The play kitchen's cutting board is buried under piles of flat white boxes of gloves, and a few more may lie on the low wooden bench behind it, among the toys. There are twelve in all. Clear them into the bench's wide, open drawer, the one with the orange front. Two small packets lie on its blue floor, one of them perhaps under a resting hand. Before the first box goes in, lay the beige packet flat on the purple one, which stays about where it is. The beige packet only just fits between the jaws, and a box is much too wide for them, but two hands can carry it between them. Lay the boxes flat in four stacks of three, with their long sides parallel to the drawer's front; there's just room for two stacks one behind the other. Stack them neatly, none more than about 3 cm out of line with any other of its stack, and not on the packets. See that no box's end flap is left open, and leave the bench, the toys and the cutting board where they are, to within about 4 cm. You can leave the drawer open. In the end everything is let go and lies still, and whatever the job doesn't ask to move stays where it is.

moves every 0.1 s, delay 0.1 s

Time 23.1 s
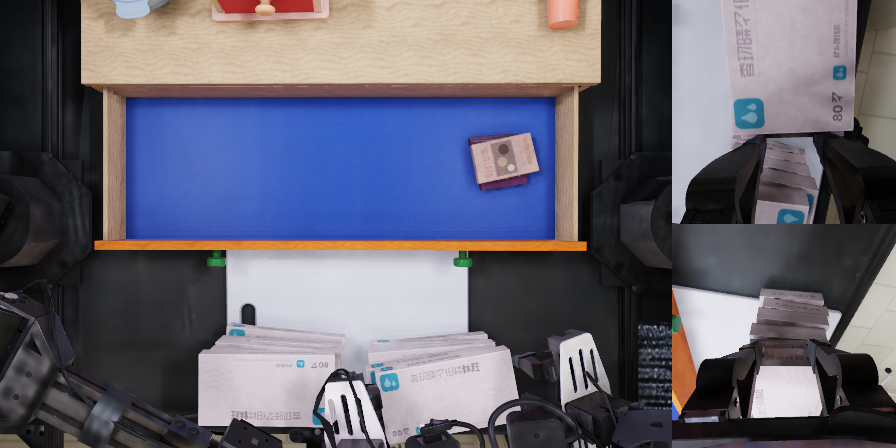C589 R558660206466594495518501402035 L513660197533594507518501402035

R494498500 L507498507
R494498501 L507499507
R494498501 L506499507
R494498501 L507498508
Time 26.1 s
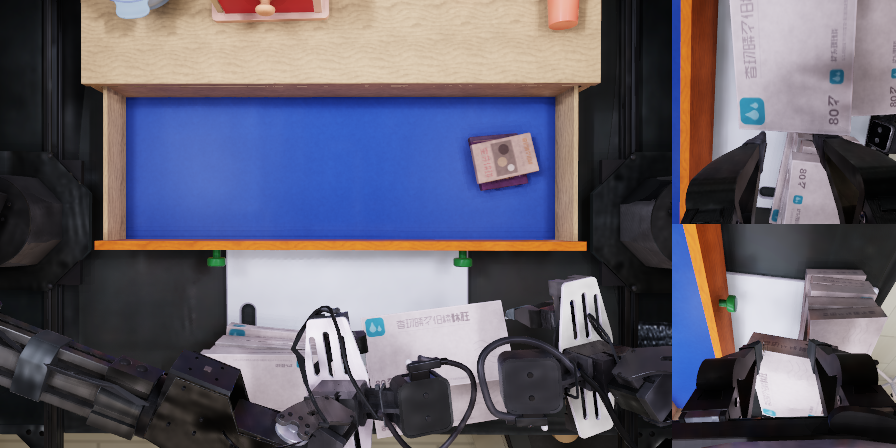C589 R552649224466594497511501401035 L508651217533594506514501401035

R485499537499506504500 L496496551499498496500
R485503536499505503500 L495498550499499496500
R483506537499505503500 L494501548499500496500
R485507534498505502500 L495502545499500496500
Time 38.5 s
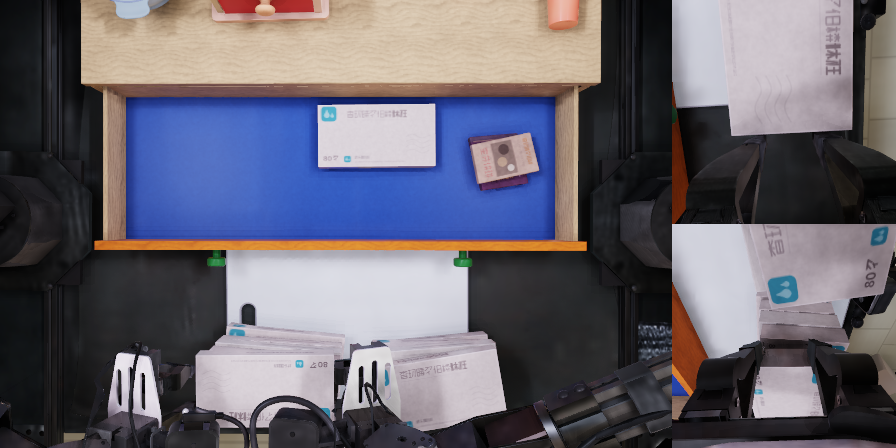C589 R502659205467594503499502400035 L457657204534594501499502400035

R487474541498504505500 L504484539499495497500
R486480545498505505500 L502491544500495498500
R486484550498504505500 L502496548501495498500
R486486551498504505500 L502498549500496497500
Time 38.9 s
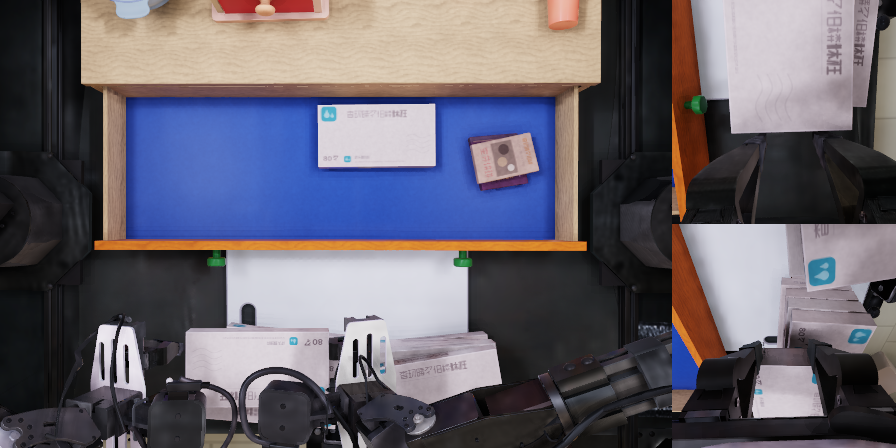C589 R500655212467594502498502400035 L455652212534594501500500400035

R486486547498504505500 L502498544499496496500
R487488546498503505500 L502500544499496496500
R486489547498503506500 L501500544499496496500
R487489543498503506500 L501501541499496497500
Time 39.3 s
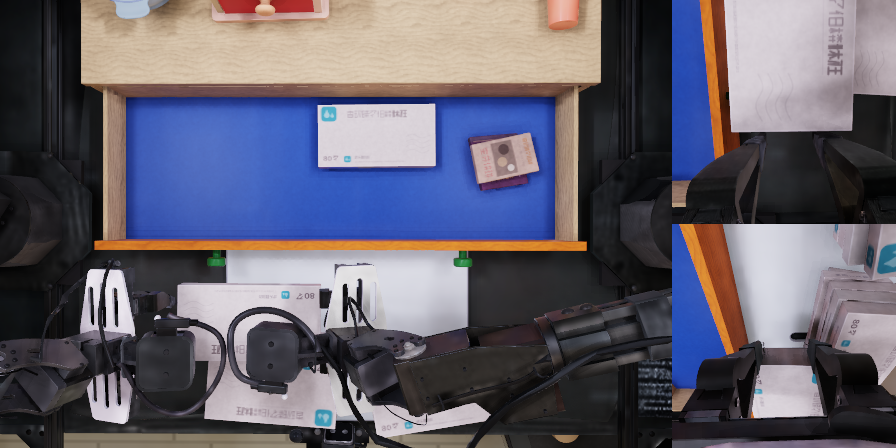C589 R498654226467595502498502400035 L453652225534594501502500400035

R487493543499503506500 L501502541499496497500
R486497544499502505500 L501505541498497497500
R487497539499502505500 L501505537498496497500
R486498539498502505500 L500506537498496496500
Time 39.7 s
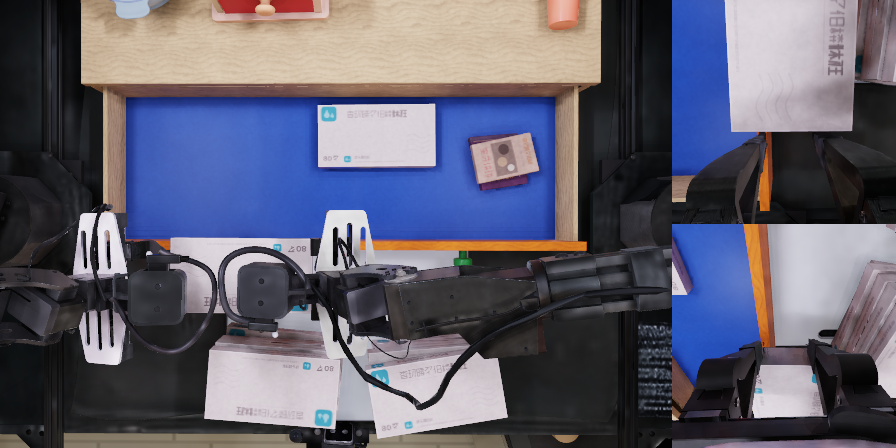C589 R496655240467594502498502400035 L450653239534594501502500400035

R485500538498501505500 L500507537498497496500
R486500534498502505500 L500506533498497496500
R485504533498502505500 L500509533498497497500
R484507532499500505500 L500513533498498497500
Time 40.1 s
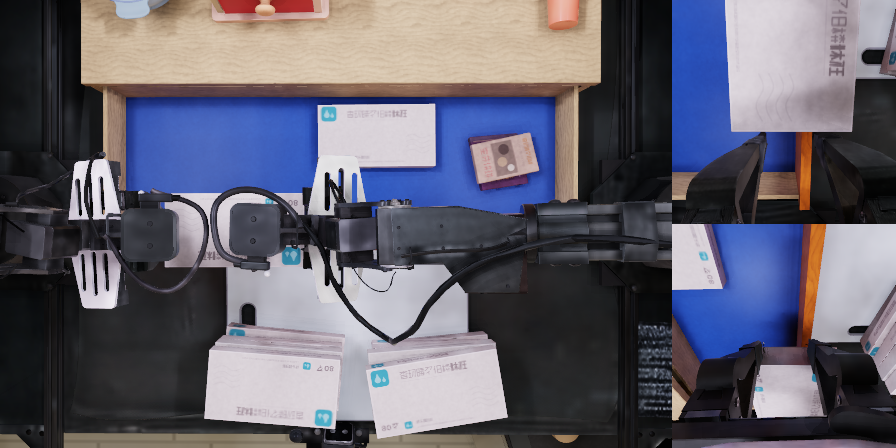C589 R493657255465594502498501400035 L448656253534594500504499400035

R485507529499500504500 L501513530498498497500
R487513524499501504500 L501519526498498497500
R489519519498501503500 L500526521
R491522516498500503500 L501528518498499499500
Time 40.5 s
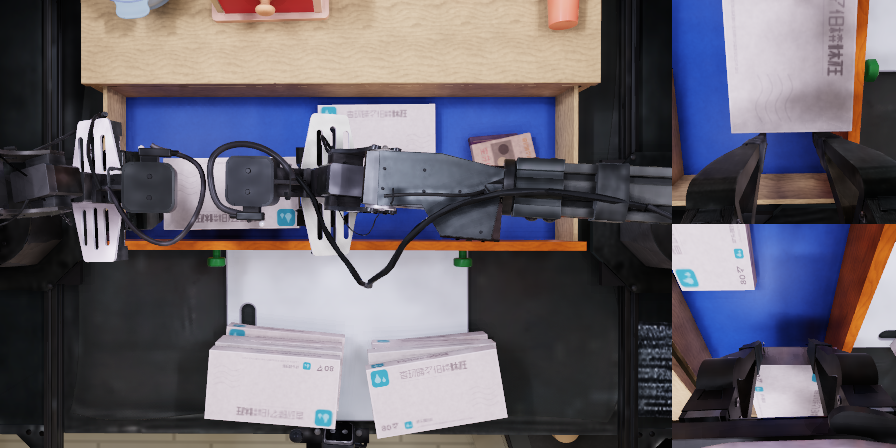C589 R491662265466594502499501400035 L446661263534594500503499400035

R494517509499500503500 L503521512
R495515505 L503518508499499498500
R495515502 L503517505
R495514502 L503516505
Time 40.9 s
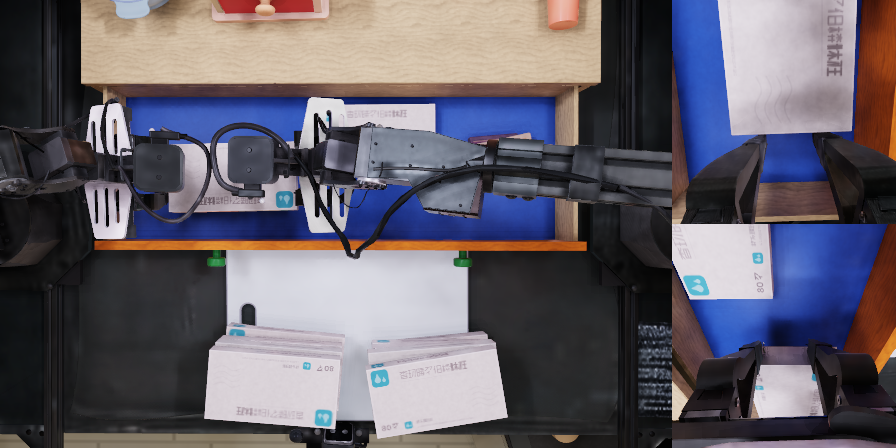C589 R489670271465594502499502400035 L445670269533594500502499400035

R496511501 L503514504499499498500
R496509499499500502500 L503512503
R497508499 L503510502
R497505497 L503507501
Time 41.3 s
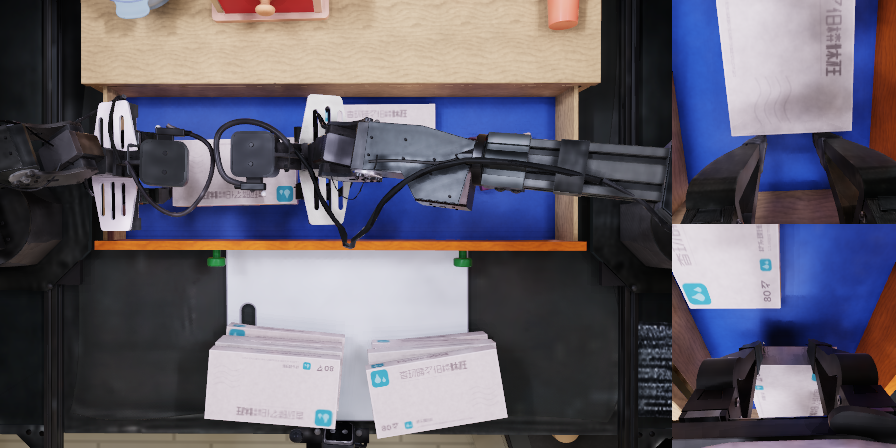C589 R489674273465594502500502400035 L444675271533594500501500400035

R497505497 L503507500499500498500
R497506496499500502500 L504508499
R497506496 L503509498499500499500
R498504495 L503505498
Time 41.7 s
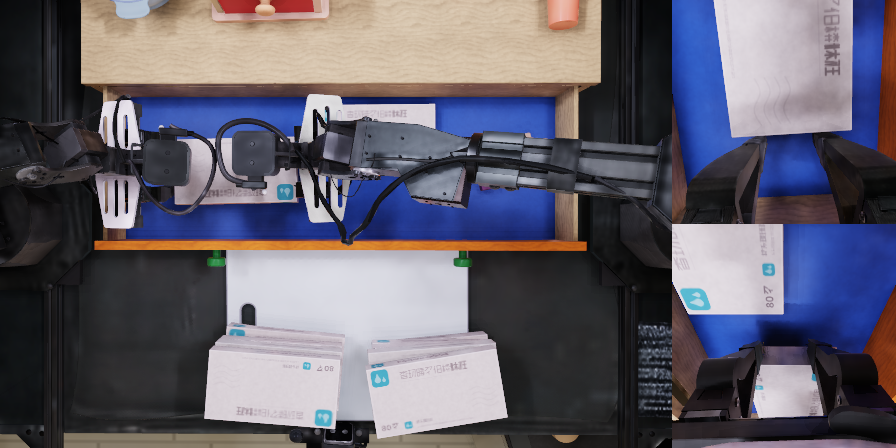C589 R489677274465594502500502400035 L444677272533594500499500400035

R498501495 L503503498
R498499495 L503501498
R498498495 L503501498
R498498495 L503501498
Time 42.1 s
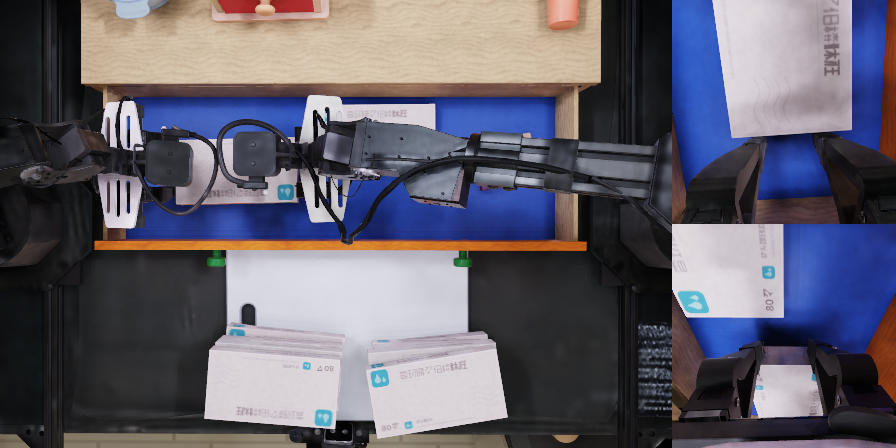C589 R489678274465594502500502400035 L444678272533594499499500400035

R498498495 L503501498
R498498496 L503500498
R498498496 L503500499
R498497496 L503500499
R498497496 L503500499
R498497496 L503500499
R498497496 L503499499
R498497496 L503500499
R493496503 L503499506499497498500
R487494509499500502500 L503498513498495497500
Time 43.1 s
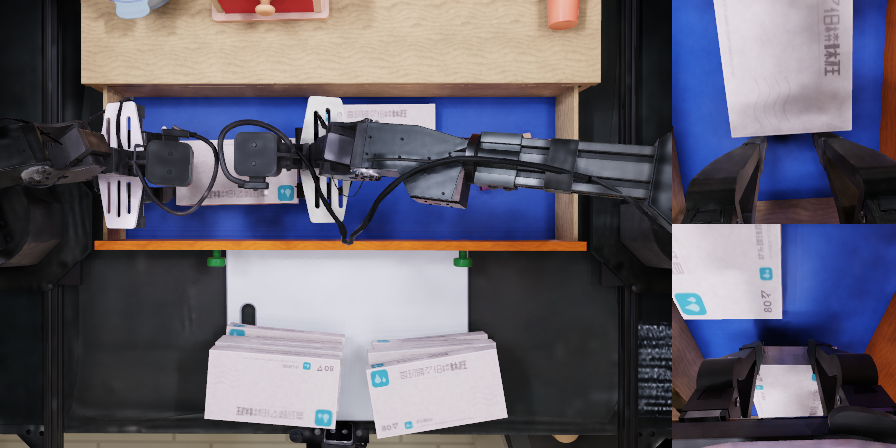C589 R489678274464593501500501400035 L444678272533594499499499400035

R483495520 L499499524498495497500
R480494527499502503500 L496500531498496498500
R479498527500502503500 L496503532499498497500
R481503524 L499506531500500497500
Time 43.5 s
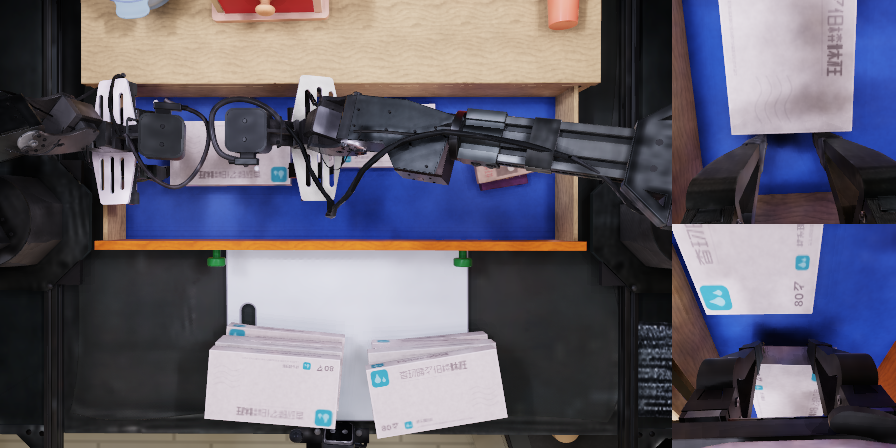C589 R487680280465594501499500400035 L442680279533594499501498400035

R487508513 L500511518500501498500
R493512504500499502500 L501515506500501498500
R494507498 L503512499
R494503495 L503507497
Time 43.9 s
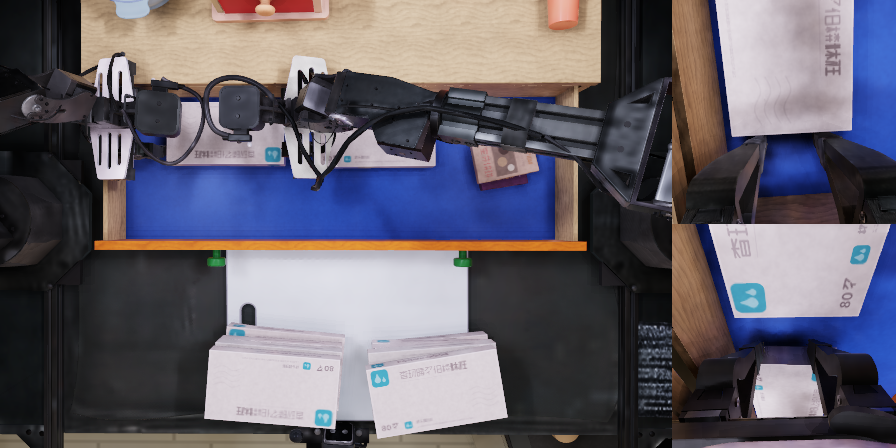C589 R484684288465594502498501400035 L439684287533594498498499400035

R501504498499501500500 L498505496499499500500
R507507503499502498500 L493506496498499502500
R513504502 L488503496498500501500
R517500502 L484501495
